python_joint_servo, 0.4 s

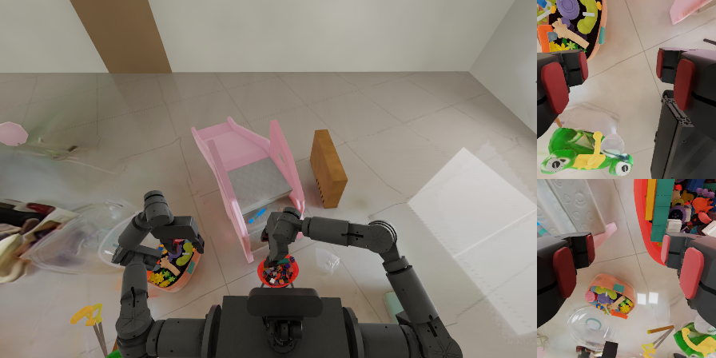R joints 22 112 147 60 130 -55 -31, 388 58 501, 10 21 -97, -98 -14 -13, 106. L joints -149 -61 126 -112 -72 133 -66, 384 441 520, 1 2 -100, 1 -100 -2, 106. Camera -65 25 1623, 63 2 -77, 2 -100 -1
right.servo_j([0.380, 1.958, 2.558, 1.043, 2.278, -0.954, -0.540])
right.gripper.move(0.106)
left.servo_j([-2.596, -1.065, 2.204, -1.961, -1.251, 2.322, -1.146])
left.gripper.move(0.106)

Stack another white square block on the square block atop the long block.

right.servo_j([0.359, 1.955, 2.555, 1.064, 2.243, -0.933, -0.515])
